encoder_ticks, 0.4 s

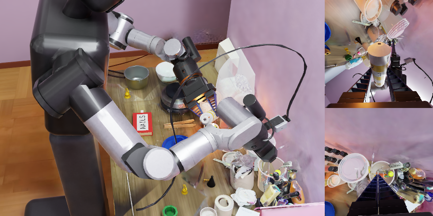R joints -44 -37 18 -83 -42 69 -85, 561 -216 147, 57 21 -80, 34 -94 -1, 4. L joints -31 37 -35 -96 94 38 7, 406 -55 192, 29 -87 -39, 81 2 58, 40. Camera 104 -983 1110, 11 73 -67, 99 -14 0
1551,1629,2250,1107,1569,2835,1076,4,1699,2467,1653,956,3113,2479,2122,40

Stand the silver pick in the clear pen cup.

1549,1630,2253,1111,1571,2838,1076,24,1699,2467,1653,956,3113,2479,2122,0
